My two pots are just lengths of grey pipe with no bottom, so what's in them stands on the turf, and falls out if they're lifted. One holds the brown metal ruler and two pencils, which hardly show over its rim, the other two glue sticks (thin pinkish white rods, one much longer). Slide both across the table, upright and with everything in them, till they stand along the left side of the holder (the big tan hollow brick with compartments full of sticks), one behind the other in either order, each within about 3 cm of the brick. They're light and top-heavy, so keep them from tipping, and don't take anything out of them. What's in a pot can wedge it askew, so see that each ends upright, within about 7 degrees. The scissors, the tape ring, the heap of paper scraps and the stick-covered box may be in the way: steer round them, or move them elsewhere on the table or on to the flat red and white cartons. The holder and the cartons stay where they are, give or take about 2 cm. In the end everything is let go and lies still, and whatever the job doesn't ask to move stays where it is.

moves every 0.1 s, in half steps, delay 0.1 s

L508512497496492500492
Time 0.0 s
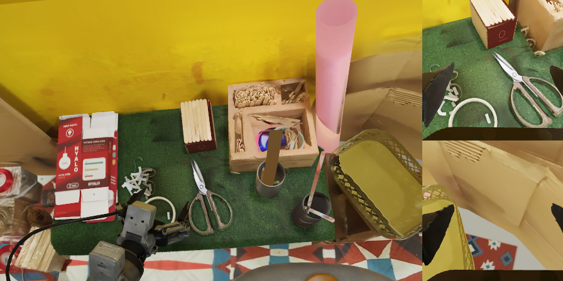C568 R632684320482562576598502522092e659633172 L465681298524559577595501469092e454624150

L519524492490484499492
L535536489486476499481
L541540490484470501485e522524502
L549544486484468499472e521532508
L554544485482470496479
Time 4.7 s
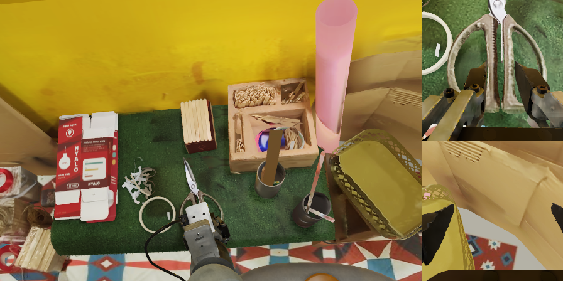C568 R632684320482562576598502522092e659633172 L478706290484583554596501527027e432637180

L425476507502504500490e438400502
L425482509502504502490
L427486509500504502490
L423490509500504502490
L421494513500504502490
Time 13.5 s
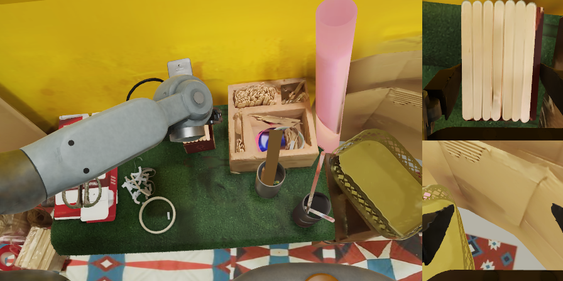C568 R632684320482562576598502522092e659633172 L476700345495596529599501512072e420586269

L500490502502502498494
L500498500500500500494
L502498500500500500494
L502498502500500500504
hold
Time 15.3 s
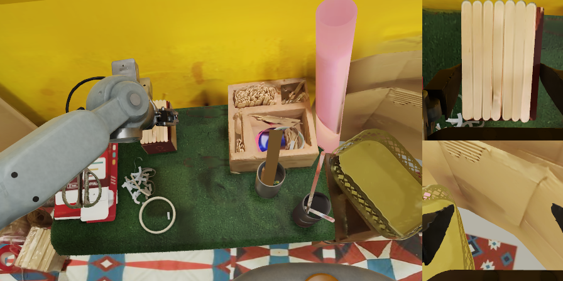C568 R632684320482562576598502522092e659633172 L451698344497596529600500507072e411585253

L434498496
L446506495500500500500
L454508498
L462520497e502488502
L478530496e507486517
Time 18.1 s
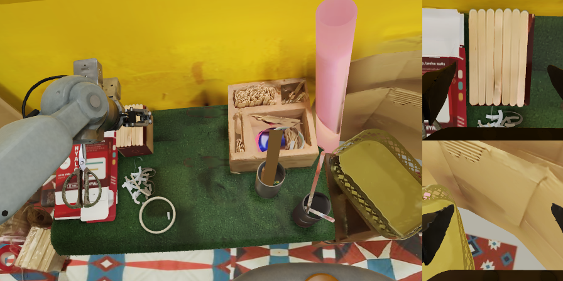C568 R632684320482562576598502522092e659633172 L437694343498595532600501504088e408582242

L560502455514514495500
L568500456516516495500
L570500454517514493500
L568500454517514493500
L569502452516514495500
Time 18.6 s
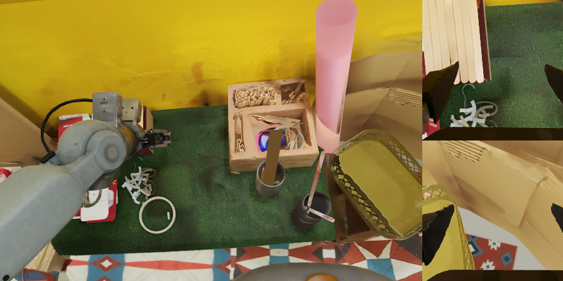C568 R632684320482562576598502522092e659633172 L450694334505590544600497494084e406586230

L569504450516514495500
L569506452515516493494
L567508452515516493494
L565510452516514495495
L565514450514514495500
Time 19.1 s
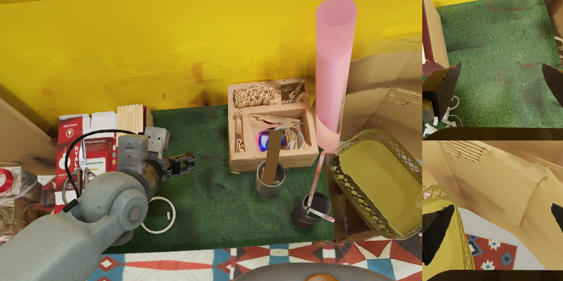C568 R632684320482562576598502522092e659633172 L467694325515581557598496480079e405591219

L565518450513514493500
L562516453514512495500
L561522451514512495500
L563524449512514495500e500488548
L557528451512514497500
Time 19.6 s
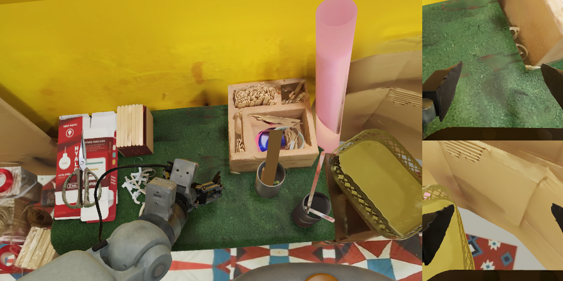C568 R632684320482562576598502522092e659633172 L483697314526570566595495468078e405590221

L558528453514514497500
L556530453512512497500e523494643
L555534451512512497500e533510648
L550532456512514499500
L544534458510512499500
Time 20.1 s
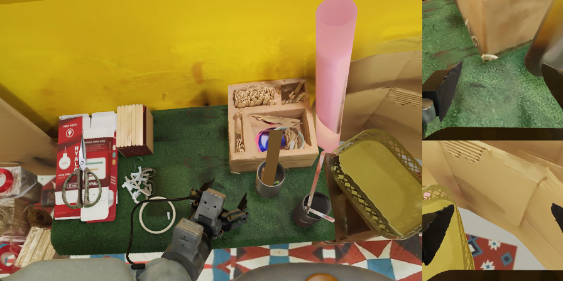C568 R632684320482562576598502522092e659633172 L498702304536559572590497457078e409590248

L537524469510510499500
L528520474506508499500
L520516482504504498500
L515512489506502501500e521526534
L515510489506504501500e521522534
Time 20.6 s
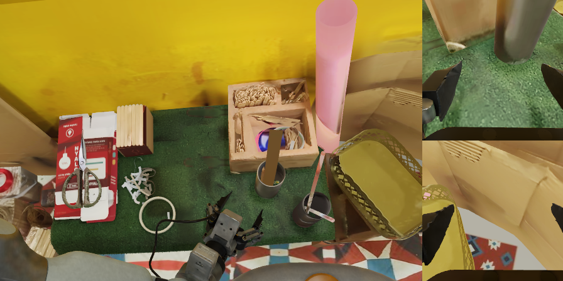C568 R632684320482562576598502522092e659633172 L507706298542553574587500450078e416600261

L513510489
L507510491502502500500
L507506493
L507506493504502500500
L509506495e518514524
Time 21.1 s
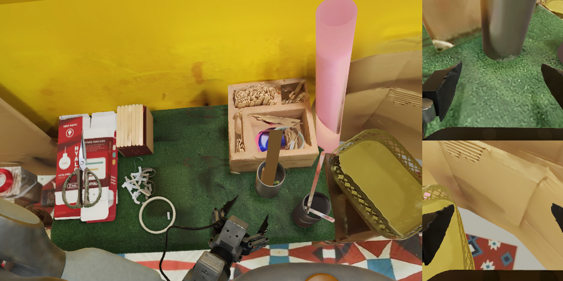C568 R632684320482562576598502522092e659633172 L510708296545551574585500448078e419604265

L507506495502502500500e520510526
L504504496
hold
hold
hold
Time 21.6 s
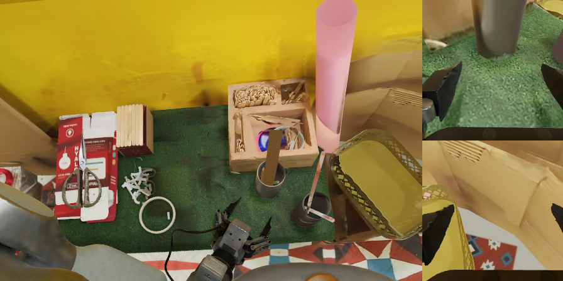C568 R632684320482562576598502522092e659633172 L511709295545550574585501447078e422606269

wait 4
L509500517
L517498532
L526496545
L526498543
L518498528
L514498523502500500495
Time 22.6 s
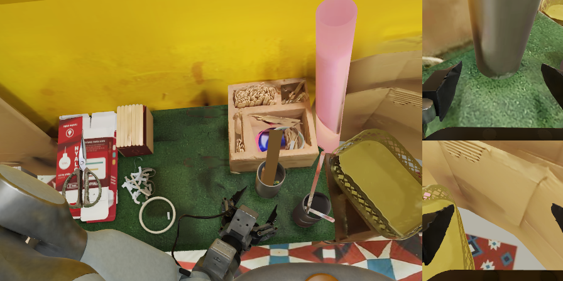C568 R632684320482562576598502522092e659633172 L516709303545550574585501447078e425606274

L512500523500500500495
L516498524500502500494
L511498517500502500494
L509498515500500500494
L507498515500500500494
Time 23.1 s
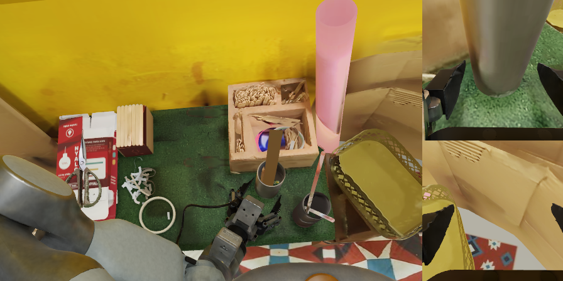C568 R632684320482562576598502522092e659633172 L518709307545550574585500447069e427606276

L507498513502500500495
L507500513502500500494
L507500511500500500494
L505500511500500500494
L503500506500500500494
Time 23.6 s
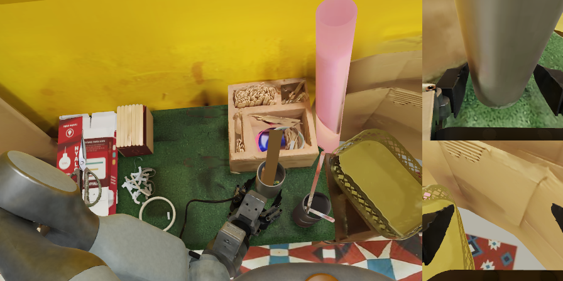C568 R632684320482562576598502522092e659633172 L520709309545550574585500448060e428606278

L502500504500500502494
L502500502500502502494
L500500500500502500495
L500500500500500500495
L498500500500500500507
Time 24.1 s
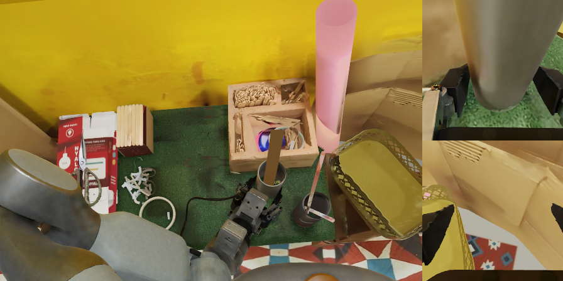C568 R632684320482562576598502522092e659633172 L520709310546550574585501447058e429606278

hold
hold
hold
hold
L474500496
L449500491500504500500
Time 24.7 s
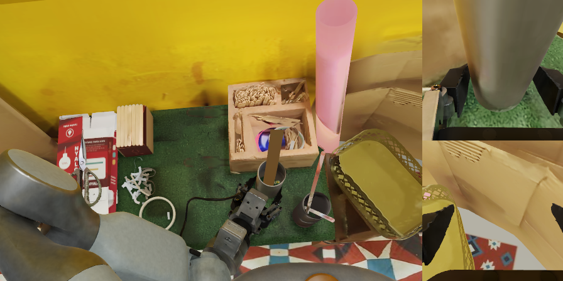C568 R632684320482562576598502522092e659633172 L519708309546549574584500446058e426604275

L429500490500504502500
L422500491500504502500
L440500493e452472431
L438500498502504500500e451476421
L432498498502506500500
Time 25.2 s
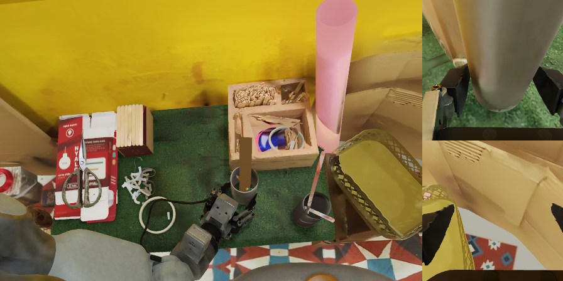C568 R632684320482562576598502522092e659633172 L504708306550550571582500442058e416596262

L436500502
L442498515502504502500e472478435
L442498525500508500500e471480425
L439500555
L453500572
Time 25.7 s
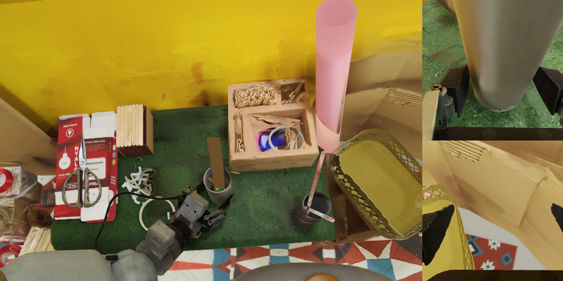C568 R632684320482562576598502522092e659633172 L491709308554550568579499438058e410591248

L472498562
L486500561502502502500e502506502
L496500568e505510512
L494498564
L498500562502502500500
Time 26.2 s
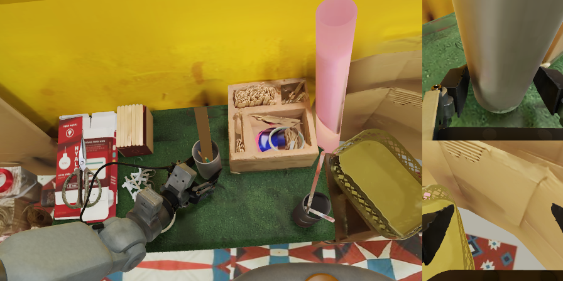C568 R632684320482562576598502522092e659633172 L486708324554550568578500438058e410591250

L502500568
L498500564
L500500562500502502500e510508521
L500502562e510510521
L498500562
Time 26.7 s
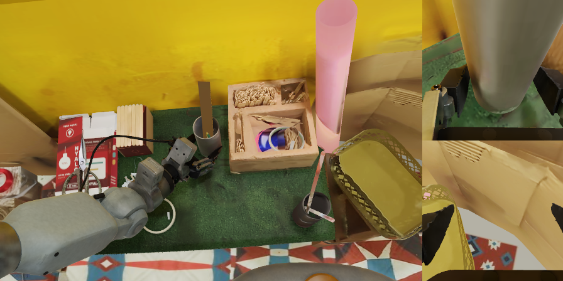C568 R632684320482562576598502522092e659633172 L486708341555550567577500437058e413592258

L499502532
L500502526500502500500
L501502528
L501500534
L500500526
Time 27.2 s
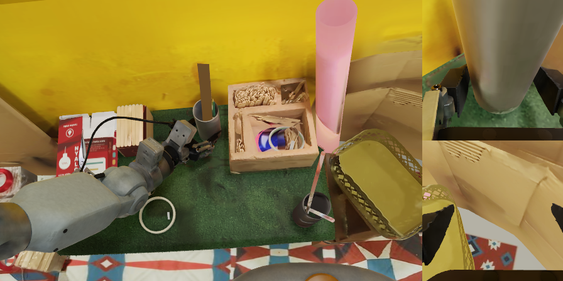C568 R632684320482562576598502522092e659633172 L486708348555550567577501436058e415593262

L500500518
L502500504
L503502492
L503502488
L499502486
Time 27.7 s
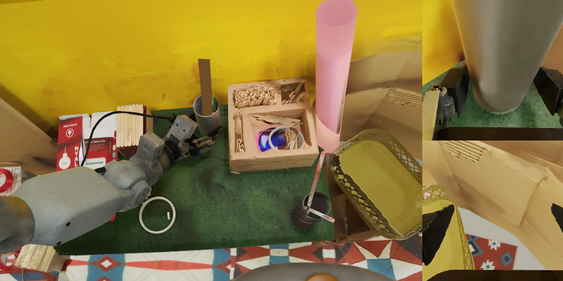C568 R632684320482562576598502522092e659633172 L486708350555550567577501436058e416593263

L499500486
L499500488
L501500492500500500514
L500500498500500500510
L500500500500500500507
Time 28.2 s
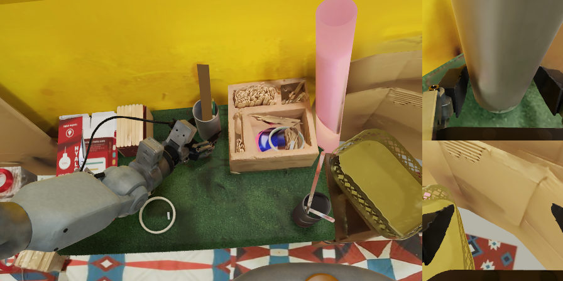C568 R632684320482562576598502522092e659633172 L486709347556550567577501436063e415593261

hold
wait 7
L482500478500500500505
L464500457500500500505
L460502436
L472500431
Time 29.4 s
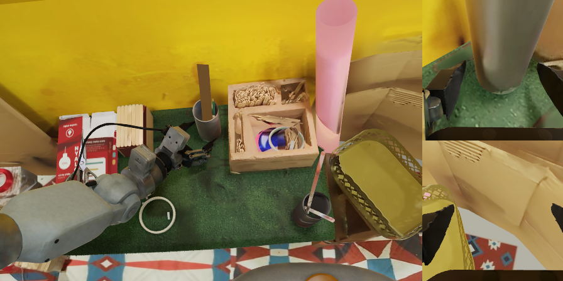C568 R632684320482562576598502522092e659633172 L481709342555550567577501436071e413592257

L478498432
L498498432500502500500
L522496432
L539494429500504498500
L526496454
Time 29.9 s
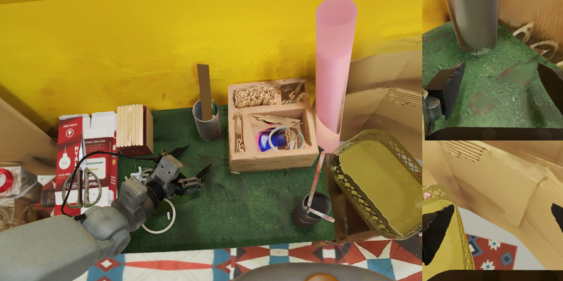C568 R632684320482562576598502522092e659633172 L480708325556550566576502435072e409591245

L526500454498502498506
L533498447500502500506
L543500428498504500500
L528500452
L534500457
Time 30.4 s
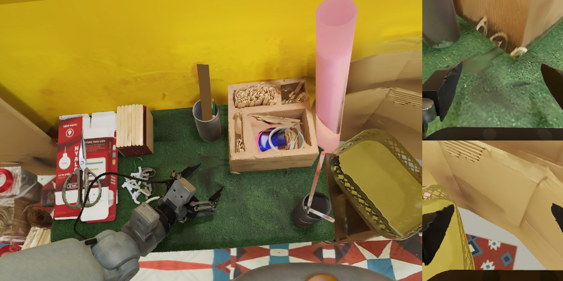C568 R632684320482562576598502522092e659633172 L488708312558550564574501432078e407591240

L543500452498502500500
L556502435
L538502459
L544502462498504498500
L552500461
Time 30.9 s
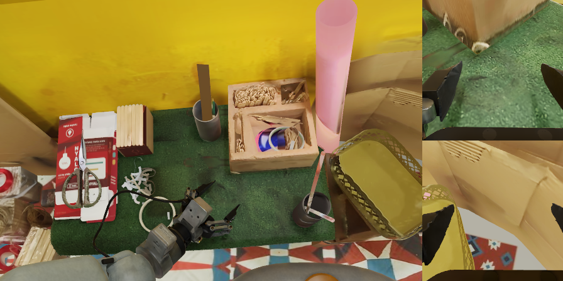C568 R632684320482562576598502522092e659633172 L496708302559550564573502432078e408593243

L567500448e517518556
L545500464e516512548
L547502464498504500500
L553502465
L571500452498506498500
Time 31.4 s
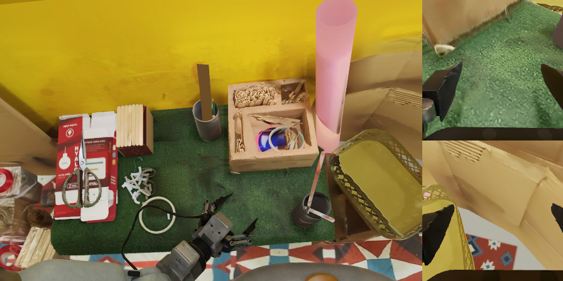C568 R632684320482562576598502522092e659633172 L509708294559550563572502431078e412597253

L547500468e525522553
L543502472e531526557
L547502470
L552500461
L541500470500502500500e534530545
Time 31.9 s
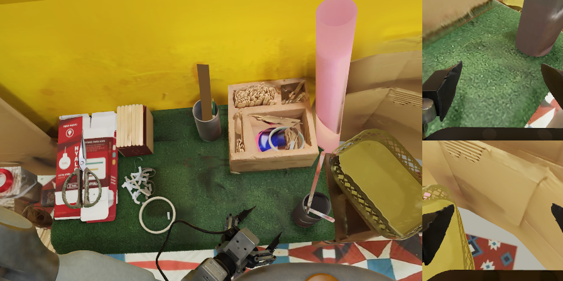C568 R632684320482562576598502522092e659633172 L520708286561550562571501430078e418604264

L532500479e538522550
L528500480
L521500486
L519500486498502500500e526512528
L517498489e529508535
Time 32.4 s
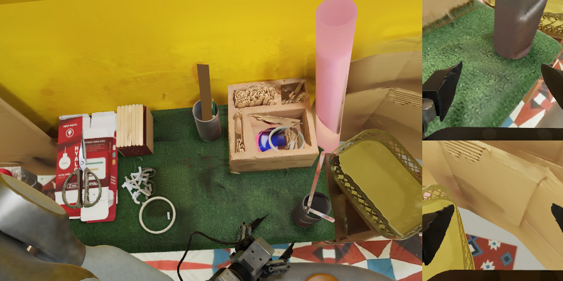C568 R632684320482562576598502522092e659633172 L526709283561550562571501429078e424609271

L515498489
L513500489
L513500489
L515498491e526510524
L511500493e522506524
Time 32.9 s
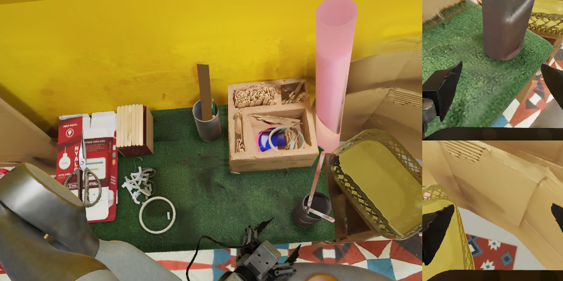C568 R632684320482562576598502522092e659633172 L529709281561550561571501429078e428611276

L507498495
hold
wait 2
L519498516
L535500531
L534496527
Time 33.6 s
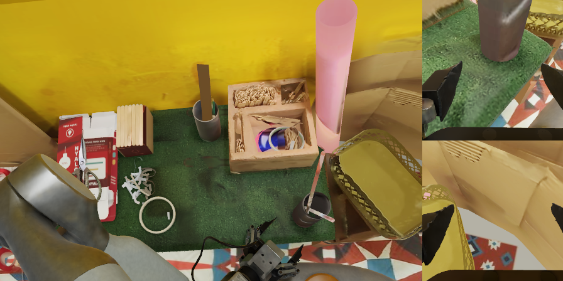C568 R632684320482562576598502522092e659633172 L532709283561551561571501429078e433612280

L526498522502502498495
L524502522500502500495e533496531
L528498527502502500494e537494533
L518498520502502500494
L513502513500500500494
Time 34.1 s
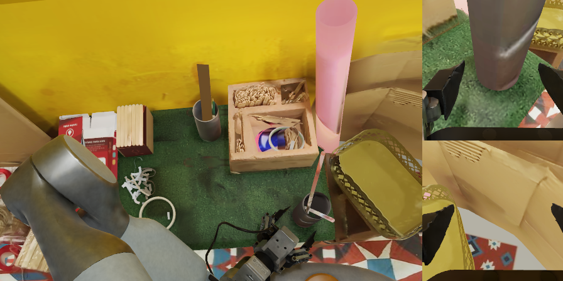C568 R632684320482562576598502522092e659633172 L538708288562550561570501428072e438612285

L515500513500500500494
L515498511500502500494
L513500509500502500494
L509500507500500500495
L509500507500500500494
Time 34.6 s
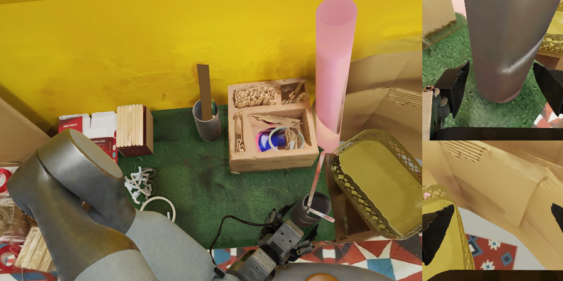C568 R632684320482562576598502522092e659633172 L540708291562550561570500428063e441611287

L509502507500500500494e517500514
L511502509502502500494e519498514
L505502507502502500494
L500502502500500500494
L500500500500500500494
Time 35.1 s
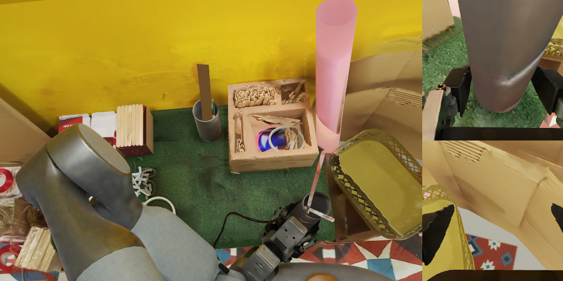C568 R632684320482562576598502522092e659633172 L542708292562549561570501428055e443611289

L500500500500500500495
L475500508500500500495
L450500516500500500507
L432502524
L429502526e436458454
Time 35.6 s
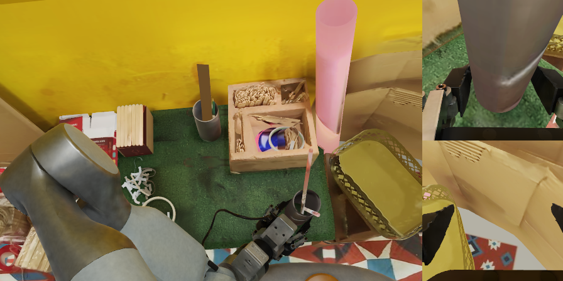C568 R632684320482562576598502522092e659633172 L534708294563549560569500428055e437606286

L446500521e438470450
L444500523
L438500524
L442502523e451472447
L442502521e444476433
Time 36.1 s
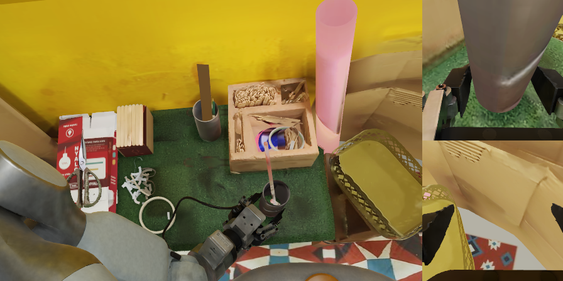C568 R632684320482562576598502522092e659633172 L520708299563550560569500428055e425598276

L436500524
L444502525
L444502523e462482436
L436500522e453482417
L437502526
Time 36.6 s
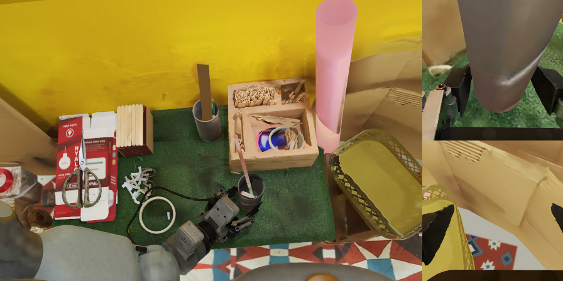C568 R632684320482562576598502522092e659633172 L508708303563549560569500427055e416593263

L441500527
L438500524e472488433
L440502523e474496431
L446500537
L453500548
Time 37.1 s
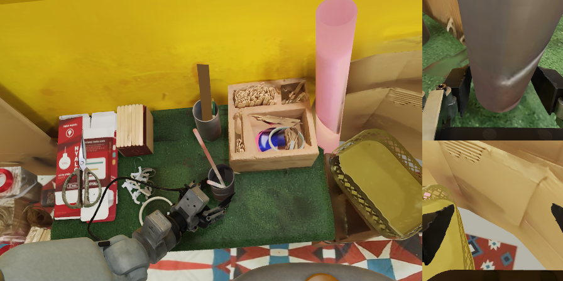C568 R632684320482562576598502522092e659633172 L494708308563549560569500428055e409590248

L457500548
L475500552e499506494
L491500553e502510504
L491500557
L495504532
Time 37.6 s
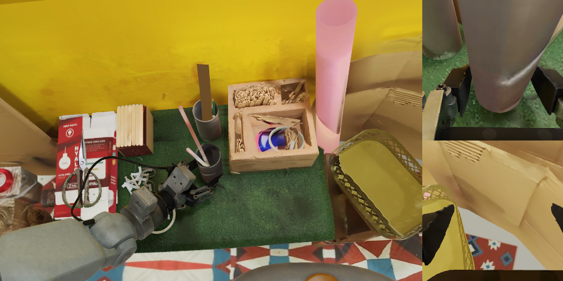C568 R632684320482562576598502522092e659633172 L487708321562549561570500428055e409590248

L500504526
L500504524
L502500526e502506504
L500502520e500506500
L499502516
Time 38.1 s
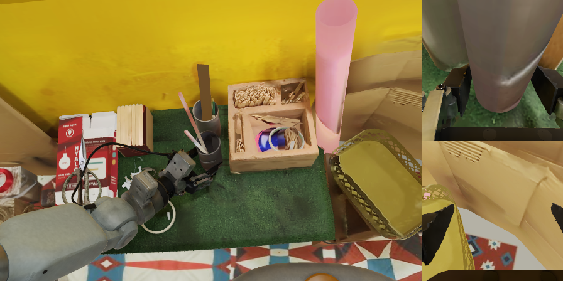C568 R632684320482562576598502522092e659633172 L487708328562549561569501428055e411591251

L497502510
L500502500
L501502492
L501502492
L501502490
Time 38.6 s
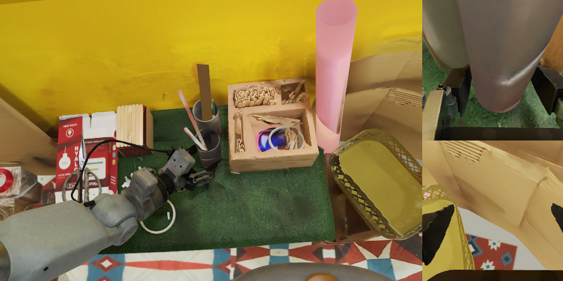C568 R632684320482562576598502522092e659633172 L487708328562549561569501428055e411592251

L501502488
L501502490
L501502494498500500514
L500500498500500500509
L500500498500500500507
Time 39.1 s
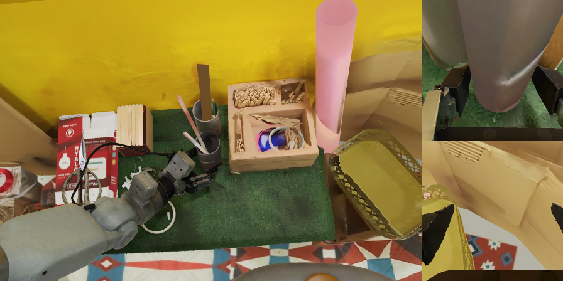C568 R632684320482562576598502522092e659633172 L487708327562549561569501428063e410592250

hold
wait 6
L480502480
L459502462
L448492451
L450478455
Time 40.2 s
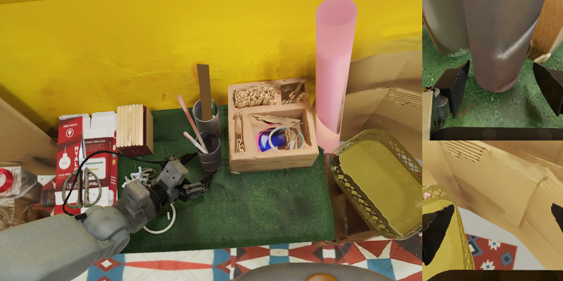C568 R632684320482562576598502522092e659633172 L482709322562550560569501428064e409591243

L452474457
L457444460500500500516
L463414467500500500516
L475408486504498498513
L485424493
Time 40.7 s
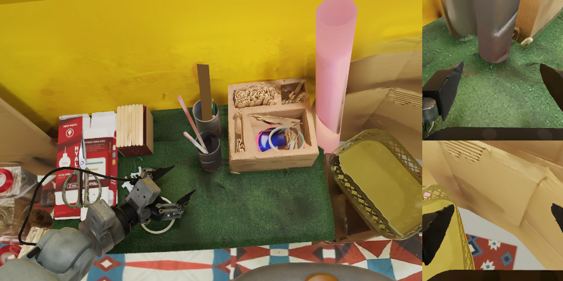C568 R632684320482562576598502522092e659633172 L470697310562551560569500428077e406590210

L494460497
L500486500
L504498498
hold
hold
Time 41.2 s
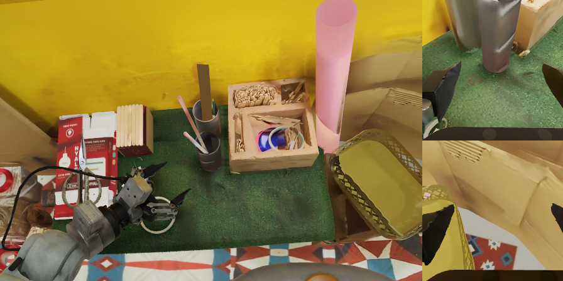C568 R632684320482562576598502522092e659633172 L469690310562550561569501428080e408592198

hold
hold
hold
hold
hold
